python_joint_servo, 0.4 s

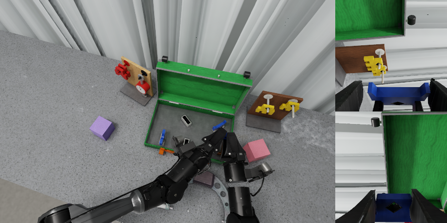R joints 30 87 -47 27 -38 72, 418 -102 201, 94 33 5, 4 2 -100, 35. L joints -50 107 -77 -45 -34 -49, 414 -67 199, 89 -45 1, -4 -5 100, 71. Camera 156 12 807, 43 13 -89, 29 -96 0
right.servo_j([0.525, 1.521, -0.827, 0.478, -0.672, 1.257])
right.gripper.move(0.035)
left.servo_j([-0.881, 1.872, -1.345, -0.792, -0.594, -0.863])
left.gripper.move(0.071)

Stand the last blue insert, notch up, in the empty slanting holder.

right.gripper.move(0.020)
left.servo_j([-0.883, 1.866, -1.343, -0.795, -0.598, -0.866])
left.gripper.move(0.072)
